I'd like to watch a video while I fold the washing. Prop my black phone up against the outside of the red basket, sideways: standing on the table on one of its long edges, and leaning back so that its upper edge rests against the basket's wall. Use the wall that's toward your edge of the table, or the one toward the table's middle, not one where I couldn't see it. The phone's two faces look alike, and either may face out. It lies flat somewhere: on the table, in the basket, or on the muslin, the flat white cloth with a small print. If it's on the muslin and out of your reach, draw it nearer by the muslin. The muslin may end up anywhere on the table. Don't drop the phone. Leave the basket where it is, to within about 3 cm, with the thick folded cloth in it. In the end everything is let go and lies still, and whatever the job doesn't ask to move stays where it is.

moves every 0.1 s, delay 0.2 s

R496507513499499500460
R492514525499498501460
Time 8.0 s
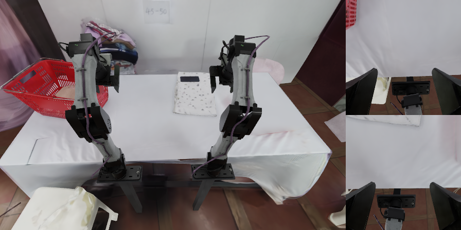C547 R560625411498589546600500504087 L426623405500587549600499503087

R490520537498497501460
R492517531499498501460
R492517531499498501460
R490516532500499501478
R488520537500498501500
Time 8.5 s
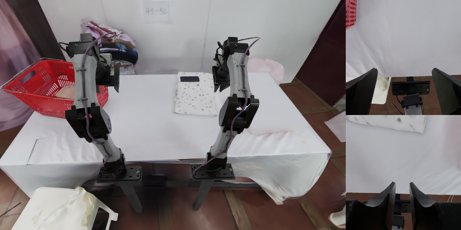C547 R558631421496590543600501508002 L426623405500587549600499503087

R490515530
R491514531502499501500
R490513533
R488518539502499501500
R490514532
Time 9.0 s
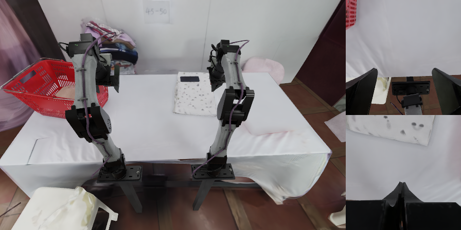C547 R554639432493591541599502511000 L426623405500587549600499503087

R491511534504500501500
R490508536506500501500
R488510542507499500500
R489509535505499500500
R489511535505500500500
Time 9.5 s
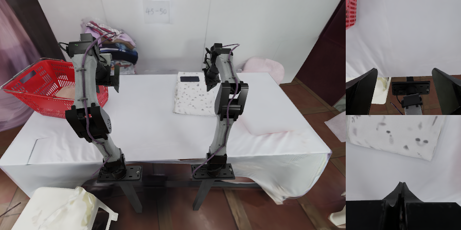C547 R551648444492591541599503513000 L426623405500587549600499503087

R489510537506500501500
R488512543508500501500
R490509535507500500500
R489511535507500500500
R488510539508500500500
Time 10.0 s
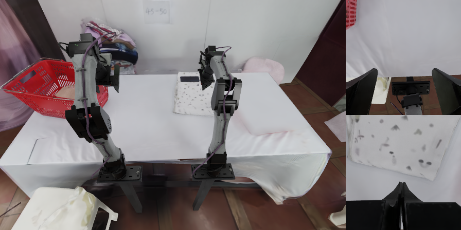C547 R547657455490590543599503516000 L426623405500587549600499503087

R487513545509500500500
R490510537507501500500
R490512536508501500500
R489511538509501501500
R487513544510501501500
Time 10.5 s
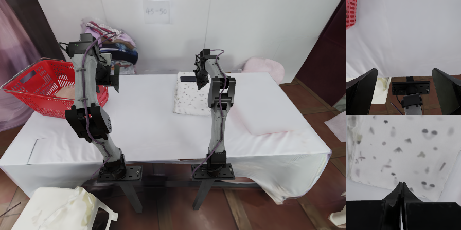C547 R543665466490588546598503517000 L426623405500587549600499503087

R489510537508501501500
R489514535508501500500
R489516535508501500500
R488520540509501500500
R490515534508502500500
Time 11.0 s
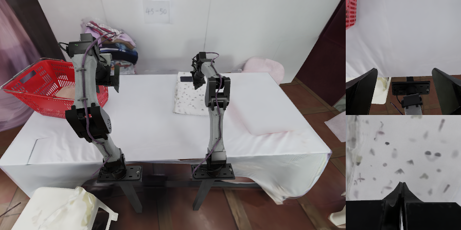C547 R539673477489585552598502518000 L426623405500587549600499503087

R491520530507502500500
R492520528507502500500
R492520529507502501500
R493523523505502500500
R494520519505501500500
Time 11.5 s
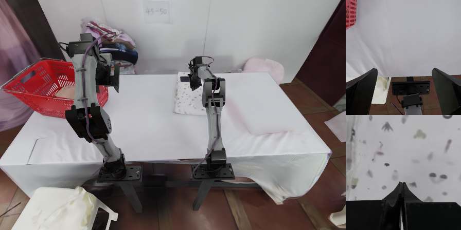C547 R537684486489583555598501518000 L426623405500587549600499503087

R495514516505501500500
R496511513504501500500
R497516508
R497520504
R497521502
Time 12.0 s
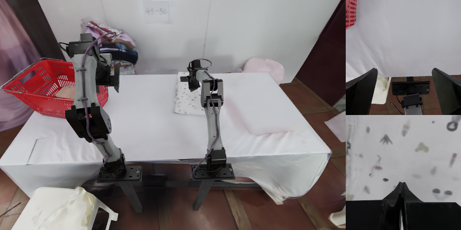C547 R536688491489580559598500518000 L426623405500587549600499503087

R498521501
R498520501
R498520501
R497517502
R497514502
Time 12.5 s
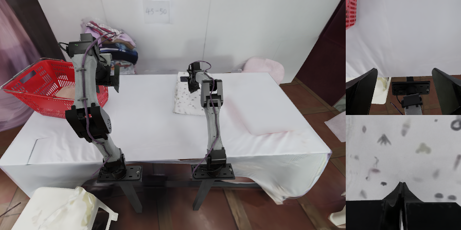C547 R536692490489580559598500518000 L426623405500587549600499503087

R498512501
R497511501
R498511500
R498511500
R498511499
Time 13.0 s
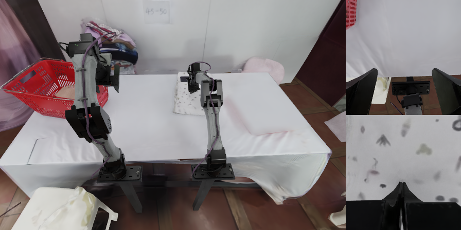C547 R536693491489580559598500518000 L426623405500587549600499503087

R498510499
R498510498
R498509498
R498507498
R499506498
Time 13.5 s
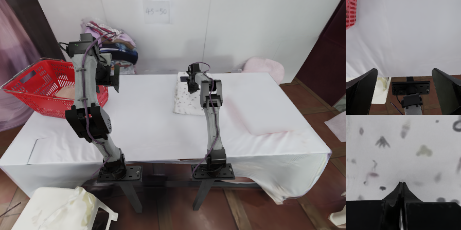C547 R535694491490579560599500516000 L426623405500587549600499503087

R499506498
R499506496
R499507495
R499507491
R499506487
R499504477
R499504469496500500500
R499503457495500500500
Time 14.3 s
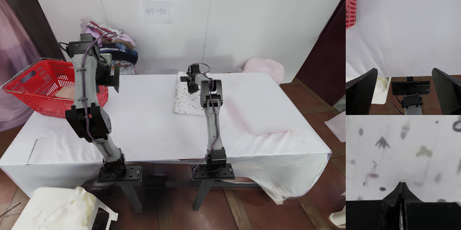C547 R535695492490577563599499516000 L426623405500587549600499503087

R500504446492499500500
R500505436490499500500
R501505434490499500500
R501505433490500500500
R501504433490500499500
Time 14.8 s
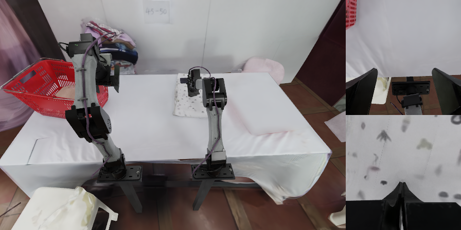C547 R535695480490574567599499516000 L426623405500587549600499503087

R502504434490500499500
R502504433490500499500
R503505433491500499500
R503505433491500499500
R504506433490500499500
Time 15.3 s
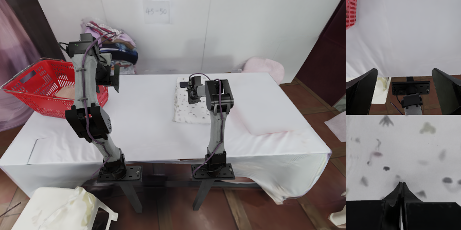C547 R534695461489574567599500516000 L426623405500587549600499503087

R504507432490500499500
R505508431490500499500
R505508431490500499500
R505509432489500498500
R505508433490501498500
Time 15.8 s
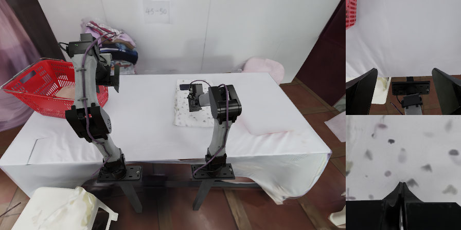C547 R534695442488574567599500517000 L426623405500587549600499503087

R505508433490501498500
R505509434490501498500
R506511446490501498500
R507511451490501498500
R507511454489501498500
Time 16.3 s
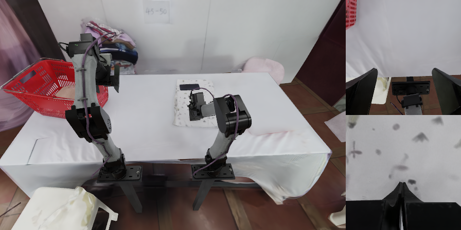C547 R533694426488573567599500517000 L426623405500587549600499503087

R507509456490500498500
R507510458490500498500
R507511461490500498500
R507511463490500498500
R507512464490500498500
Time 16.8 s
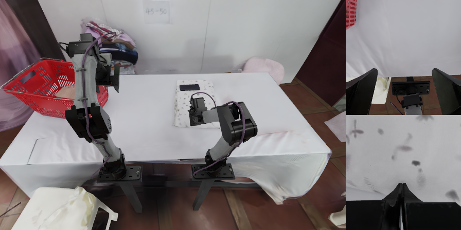C547 R534695418488573567599501517000 L426623405500587549600499503087

R507512464489500498500
R507513464489500497500
R507514464489500497500
R507513466489499497500
R508514468489500497500
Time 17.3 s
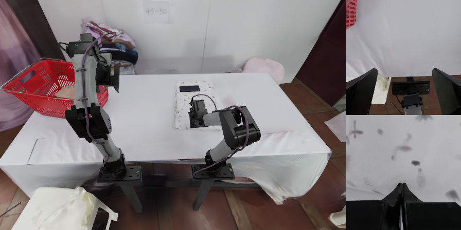C547 R534695415488572568599501516000 L426623405500587549600499503087

R508515470488500497500
R508515471488499497500
R500500500500500500500
hold
R501501498
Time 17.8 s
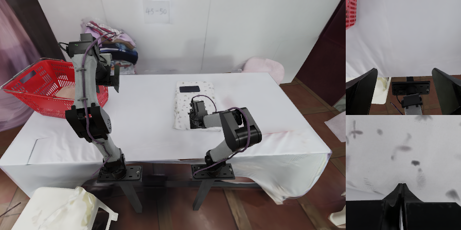C547 R534695414489572568599501516000 L426623405500587549600499503087

R501500496
R502499494
R502499494
R502498493
R502497493
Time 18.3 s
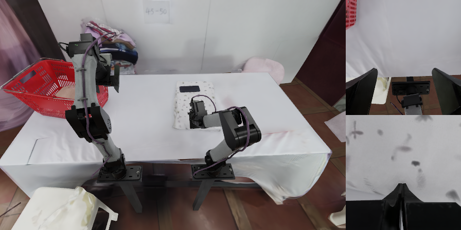C547 R533695415489572569599501516000 L426623405500587549600499503087

R502496493
R502496493
R502496493
R502496493
R502496493
R502496493
R502496493
R502496493
R502496493
R502496493
R502481498494500500500
R502466503490500499500
R502459516486499499500
R502457528484499499500
R505471532482498498500
R505482530480496497500
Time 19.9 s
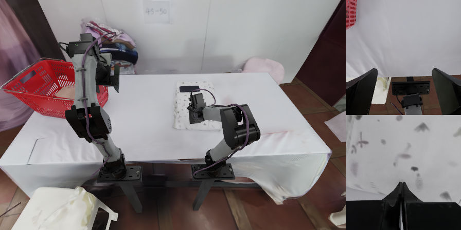C547 R533687422490578562599501514000 L426623405500587549600499503087

R505486526481495497500
R505485527482495497500
R506482529483495497500
R506481530483495497500
R507485529483495498500
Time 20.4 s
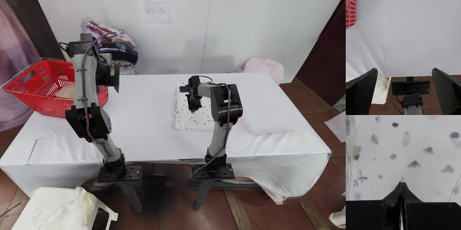C547 R533686439494591542599500515000 L426623405500587549600499503087

R508488525482495498500
R508489514484496498500
R508493506487496499500
R508495498489497500500
R507495500492497500500
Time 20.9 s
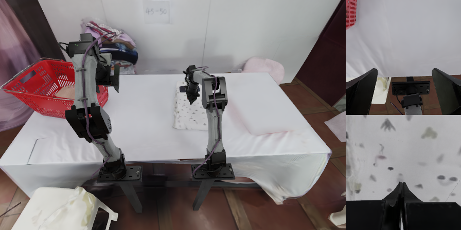C547 R532689456496596528598499517000 L426623405500587549600499503087

R507491499495498501500
R507490499497498501500
R506488499498498501500
R506489501
R506490502
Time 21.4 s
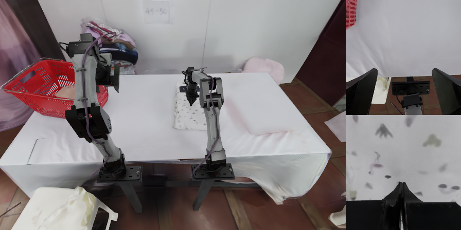C547 R533693457497598522598499518000 L426623405500587549600499503087

R506490502
R506489504
R506489505
R506488505
R506488504
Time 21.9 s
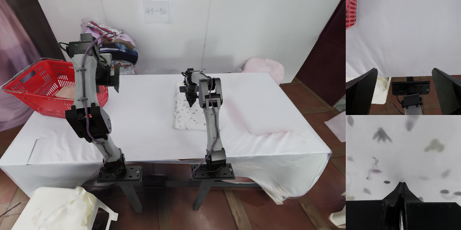C547 R533696457498598520598499518000 L426623405500587549600499503087

R506487503
R506486503
R506486503
R506486503
R506487501
R503490499
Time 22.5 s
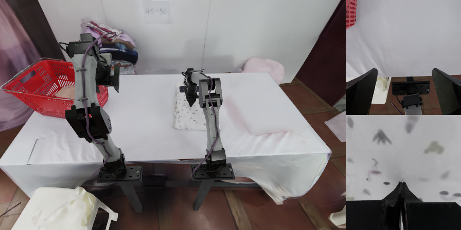C547 R533696459497598521598499519000 L426623405500587549600499503087

R500493496
R498493497
R498494498
R498495499
R498495500
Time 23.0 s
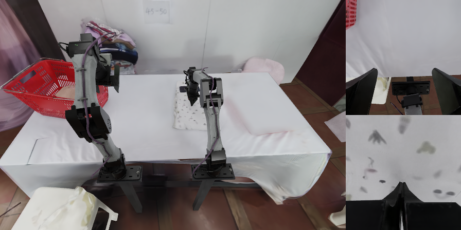C547 R535694459496598520598500520000 L426623405500587549600499503087

R499495501
R499496501
R500496501
R500496501
R500496501
R500496501
R500496501
R500496501
R500496501
R500497501
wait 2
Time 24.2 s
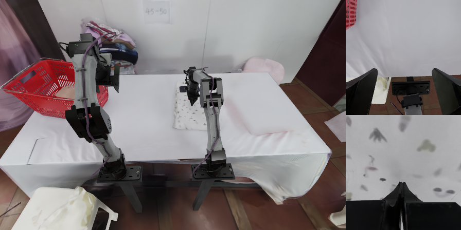C547 R535693458496598520598500520000 L426623405500587549600499503087

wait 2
R500507500
R500513499
R500519498
R500523499
R500520500
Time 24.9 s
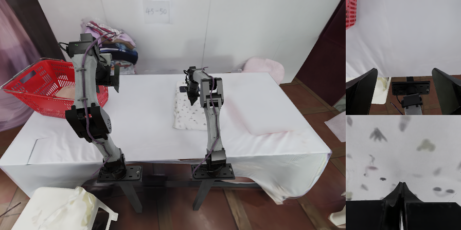C547 R535695458496598520598500520000 L426623405500587549600499503087

R500518501
R500520496
R500523491
R501526484
R501529477
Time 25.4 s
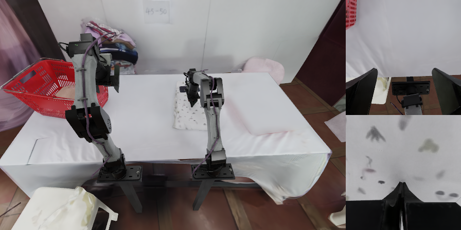C547 R535697457496597522598500520000 L426623405500587549600499503087

R501531467495500499500
R502533457492500499500
R502535445489500499500
R502538437486500498500
R502540432484500498500
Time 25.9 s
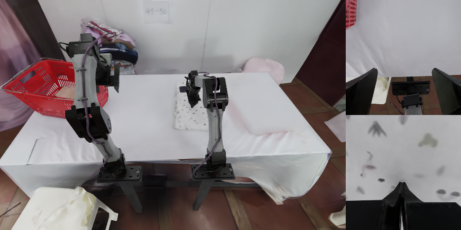C547 R535696454494594534598499520000 L426623405500587549600499503087

R502541428483501498500
R503543437481501497500
R503545432480501497500
R503546440478501496500
R504545443478501496500
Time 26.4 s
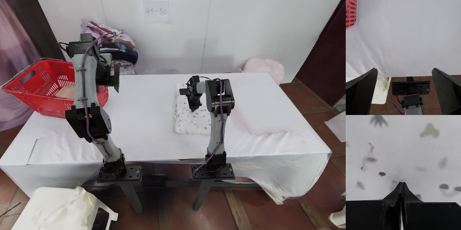C547 R535696446492591540598499520000 L426623405500587549600499503087

R504548444475501496500
R504549445475501496500
R504549445475501496500
R504550445475500496500
R504550445474500496500
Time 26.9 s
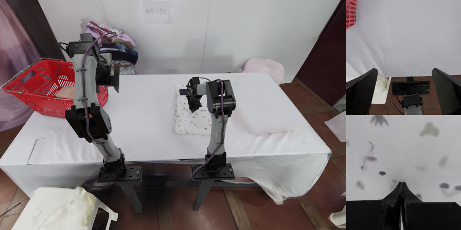C547 R535696445492590542598499520000 L426623405500587549600499503087

R504551445474500496500
R504551445474500496500
R504552445474500496500
R504552445474500496500
R504553445474500496500
R504553445474500496500
R500500500500500500500
hold
R500502499
R500505496
R500505497
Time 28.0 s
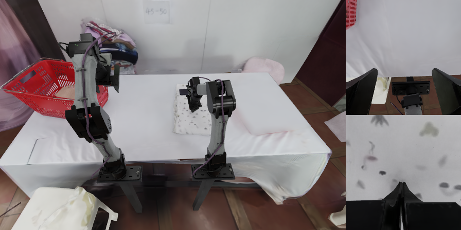C547 R535696445492590543598499520000 L426623405500587549600499503087

R500505496
R500507496490500498500
R500510495482500497500
R500514496476499496500
R500522492471499495500
R502527483467499494500
R502526478465499494500
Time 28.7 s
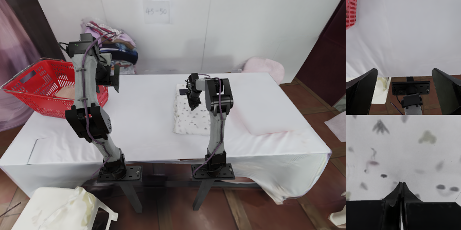C547 R534695448494595532598499520000 L426623405500587549600499503087

R502524474468499494500
R503525471471499495500
R503526465477499496500
R503526459481499496500
R503528454482499497500
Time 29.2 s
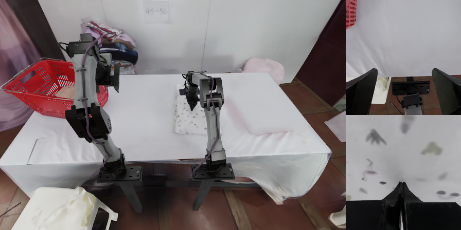C547 R534697449498600509598500520000 L426623405500587549600499503087

R503528449483499497500
R503528445482499497500
R504529445483499497500
R504530444483499497500
R503531443483500497500
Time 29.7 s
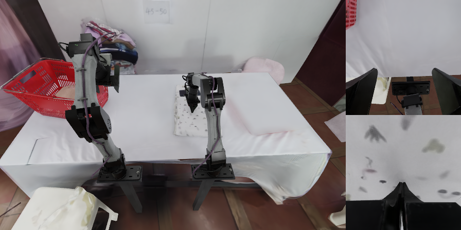C547 R534697443498600509598500521000 L426623405500587549600499503087

R503530440482500497500
R504530438481500496500
R504531435480500496500
R504531434480501496500
R505530433480501496500
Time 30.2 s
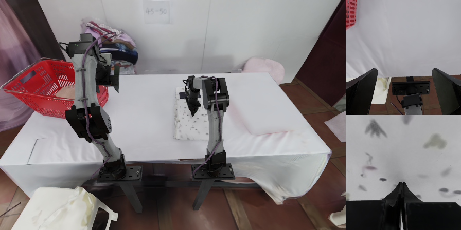C547 R534697435498599512598500522000 L426623405500587549600499503087

R505529432480501496500
R506530430479501496500
R506531429478501496500
R507532428477501496500
R507531434477501495500
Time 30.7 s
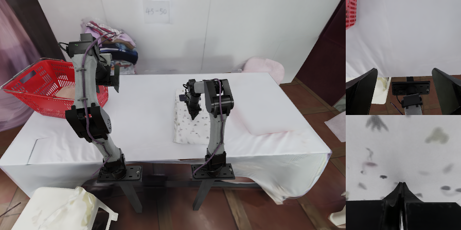C547 R534697427497599515598500522000 L426623405500587549600499503087

R507531430475501495500
R507531433474501495500
R507530435474501495500
R508530429473501495500
R508530431473501495500
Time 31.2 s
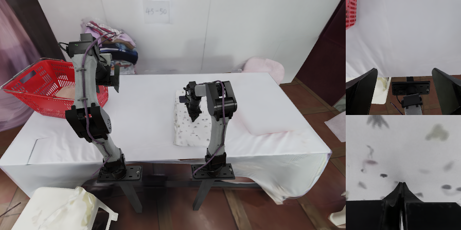C547 R534697424496598518598499522000 L426623405500587549600499503087

R508530431473501495500
R509530427472501495500
R509529429472501495500
R509529430472501494500
R509529434472501494500
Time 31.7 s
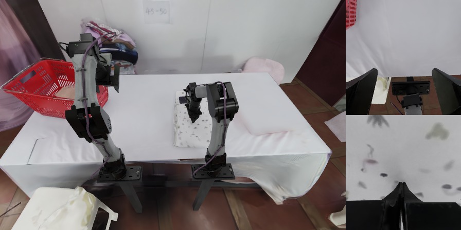C547 R534697421496598520598500522000 L426623405500587549600499503087

R509529427472501494500
R509529428472501494500
R510529429471501494500
R510528434471501495500
R510528427471501495500
